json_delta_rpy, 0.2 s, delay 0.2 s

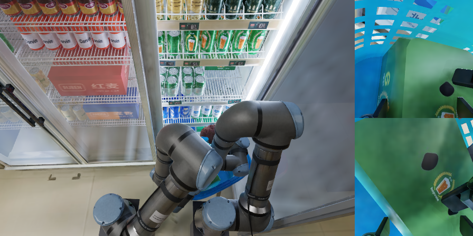R 319 -213 -203, -5 48 -88, 6 88 48, 88. L 273 -162 -201, 53 -14 -84, 49 -76 43, 88. Camera -135 -36 984, 54 0 -84, 3 -100 2

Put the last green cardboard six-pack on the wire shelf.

{"right": {"position": {"x": -0.3, "y": 0.4, "z": 5.6}}, "left": {"position": {"x": -0.1, "y": 0.1, "z": 5.5}}}
